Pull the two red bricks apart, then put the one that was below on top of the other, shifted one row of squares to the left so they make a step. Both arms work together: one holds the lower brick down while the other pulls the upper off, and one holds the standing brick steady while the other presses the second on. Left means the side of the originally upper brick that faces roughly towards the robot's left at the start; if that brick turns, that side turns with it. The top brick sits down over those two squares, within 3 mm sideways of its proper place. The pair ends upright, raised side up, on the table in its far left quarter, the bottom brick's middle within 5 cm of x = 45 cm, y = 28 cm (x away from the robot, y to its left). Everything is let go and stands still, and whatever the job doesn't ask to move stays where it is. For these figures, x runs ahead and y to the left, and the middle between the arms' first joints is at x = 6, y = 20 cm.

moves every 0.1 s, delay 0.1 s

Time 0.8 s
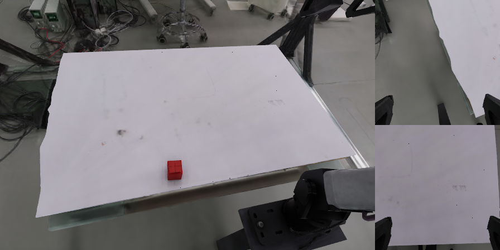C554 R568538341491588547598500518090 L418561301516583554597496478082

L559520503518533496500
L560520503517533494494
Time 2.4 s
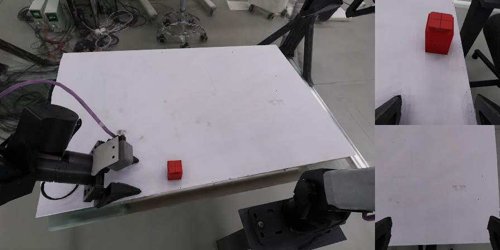C554 R568538341491588547598500518090 L490609293585552509515492402068

L525490506508506491500
L515491503505504493500
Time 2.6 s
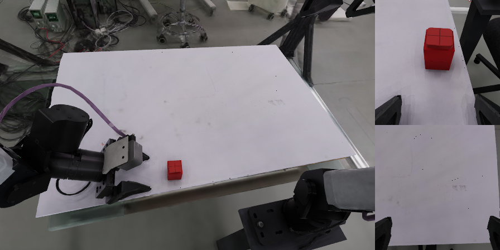C554 R568538341491588547598500518090 L494609294587548509512496401068

L510493502503503495500
L507494500502503496500
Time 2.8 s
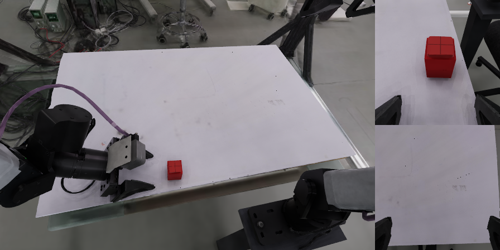C554 R568538341491588547598500518090 L495609294588547509512497401068

L506495499501503497500
L505495499500503497500
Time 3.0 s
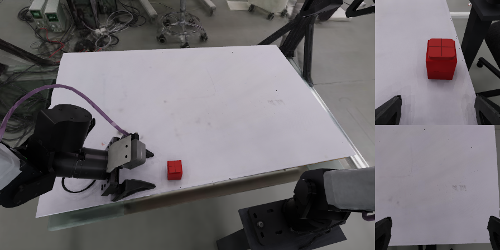C554 R568538341491588547598500518090 L495608295588546510512498401068

L505496499500503498500
L504497499
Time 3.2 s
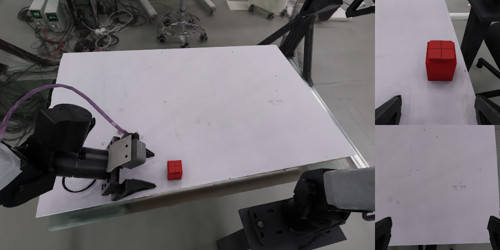C554 R568538341491588547598500518090 L495608295589545509511498401068

L503499499
L501500498
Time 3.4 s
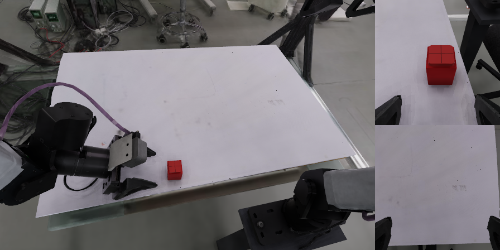C554 R568538341491588547598500518090 L496607295589544508510498401068

hold
hold
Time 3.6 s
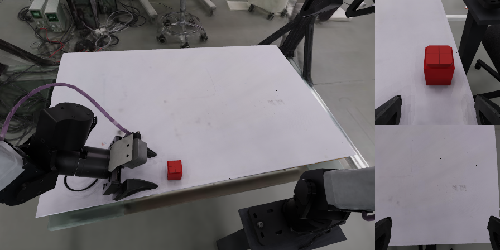C554 R568538341491588547598500518090 L496607294589544507509498400068

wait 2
L507504501
L514508501
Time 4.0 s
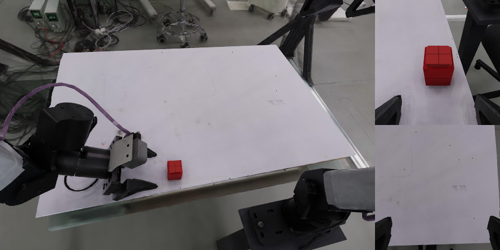C554 R568538341491588547598500518090 L497607294589544507509498400068

L517511502
L516511505
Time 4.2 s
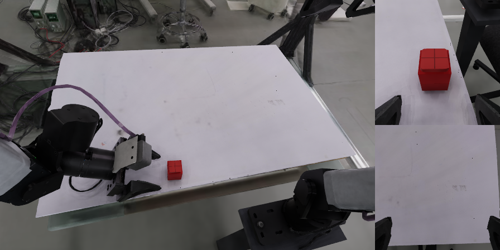C554 R568538341491588547598500518090 L500609293590544504506497400068

L510507508501496500488
L508504509502496499488
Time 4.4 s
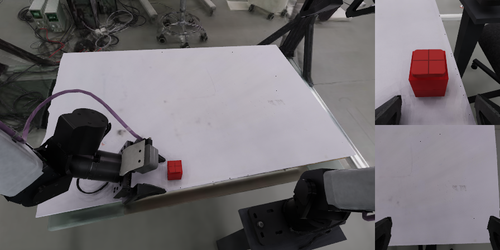C554 R568538341491588547598500518090 L502611293589545504506496400062

L503502508502496500494
L501501506502496500500
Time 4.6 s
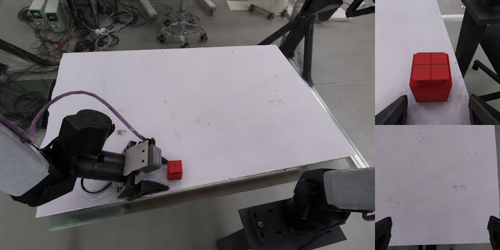C554 R568538341491588547598500518090 L503611293590544504507497400056

L500500506501497500500
L500500505501497500500
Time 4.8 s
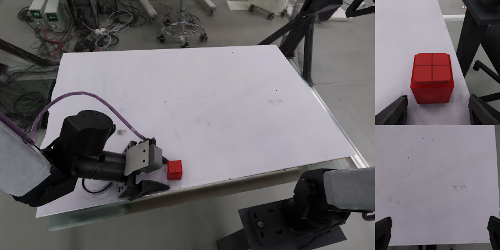C554 R568538341491588547598500518090 L503611294590544505507497400056

L499501504501497501500
L499501504501497501500
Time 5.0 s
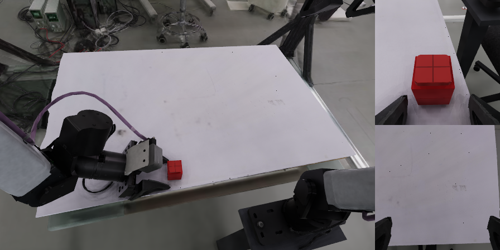C554 R568538341491588547598500518090 L503611294590544506507497400056

L499501504
L499501502
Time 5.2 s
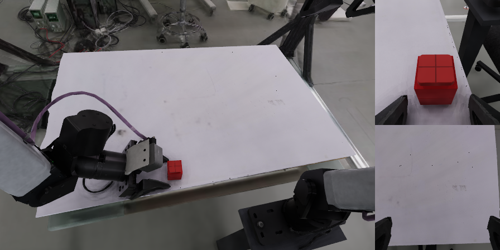C554 R568538341491588547598500518090 L503611295590544507509498400056

hold
hold
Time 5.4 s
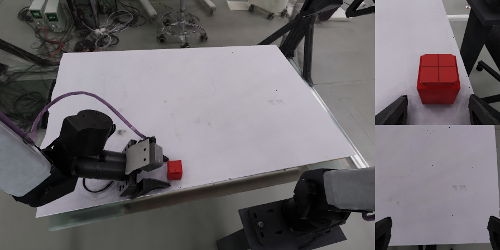C554 R568538341491588547598500518090 L503611295589544508510498400056

hold
hold
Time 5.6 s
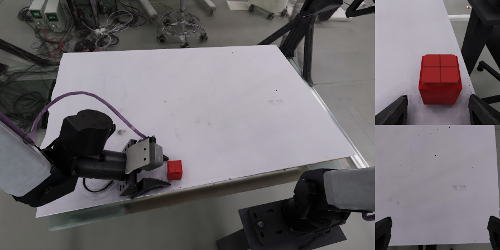C554 R568538341491588547598500518090 L503611295589544508510499401056

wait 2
L500503498499500500494
L500506497499500500494
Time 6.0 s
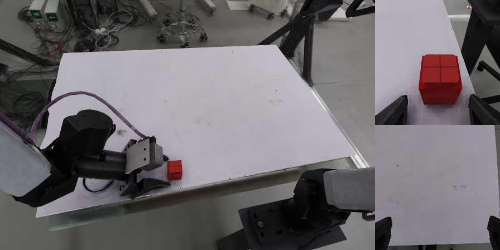C554 R568538341491588547598500518090 L503611295589544508510499400054

L500506498499500500465
L499504498500500500467
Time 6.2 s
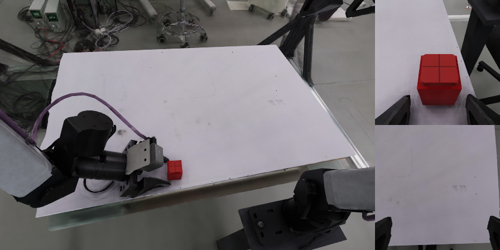C554 R568538341491588547598500518090 L504612295590543508510499400036

L498503498499500501483
L498503498499500501489
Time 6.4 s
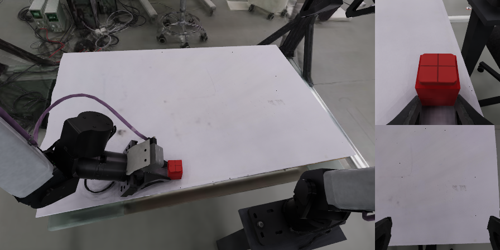C554 R568538341491588547598500518090 L504612295590543508510499400030

L498503498499500501489
L498503498499500501489
L498503498
L498503498
R487508501502495500500 L494498502
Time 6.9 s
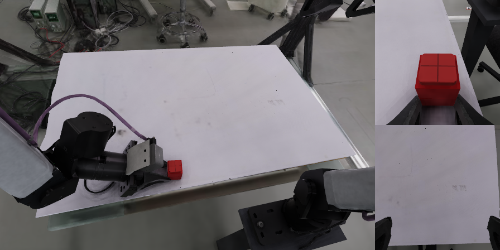C554 R568538341491588547598500518090 L503612295590543508510499400030

R474515502503490501500 L490492505
R453526503506482502493 L478487514
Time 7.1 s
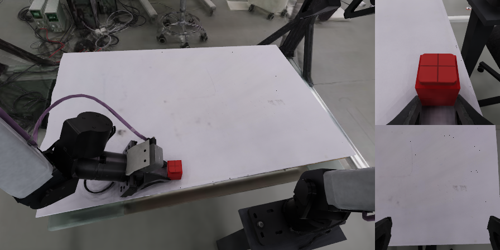C554 R565541341489588546597500522090 L503612295590543508510498400030

R440529506511477504493 L467481522499499501490
R431530509514474506492 L454479534
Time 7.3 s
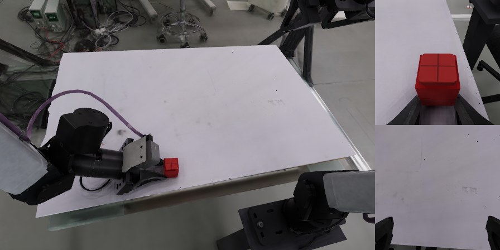C554 R557548340484588545594500534084 L498610299589545510513497401030

R428528513515474508500 L448479538501501499490
R425525517516473510494 L444483541501503498490
